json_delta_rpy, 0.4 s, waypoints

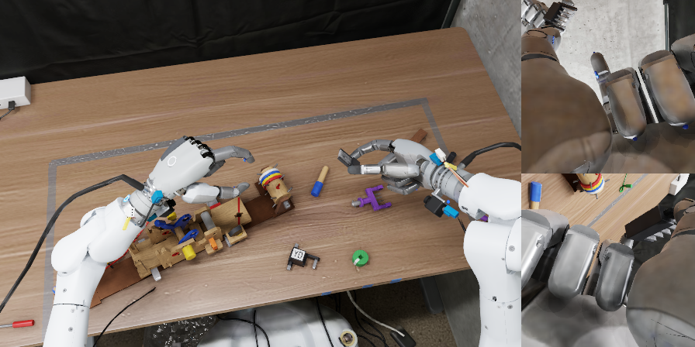R 459 -187 296, 8 90 -42, -70 35 62, 49, tips -67 -133 234, -64 -195 235, -30 -145 134, -9 -147 131, 10 -153 122. L 471 25 322, 5 -86 -51, 71 -33 62, 35, tips -63 146 224, -62 193 226, -30 153 127, -9 155 123, 10 161 115. Camera 47 80 1131, 46 -9 -88, -19 -98 0

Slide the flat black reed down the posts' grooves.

{"right": {"position": {"x": 11.1, "y": 116.8, "z": 6.7}, "rotation": {"roll": 3.4, "pitch": 4.5, "yaw": 21.7}, "grip": 0.02, "index": {"index_x": 0.0, "index_y": -0.1, "index_z": 0.0}, "middle": {"middle_x": 0.0, "middle_y": 0.1, "middle_z": 0.1}, "ring": {"ring_x": 0.0, "ring_y": -0.1, "ring_z": -0.1}}, "left": {"position": {"x": 0.0, "y": 0.3, "z": 0.1}, "rotation": {"roll": -0.1, "pitch": 0.0, "yaw": 0.0}, "grip": 0.38, "ring": {"ring_x": 0.1, "ring_y": -0.1, "ring_z": 0.2}}}
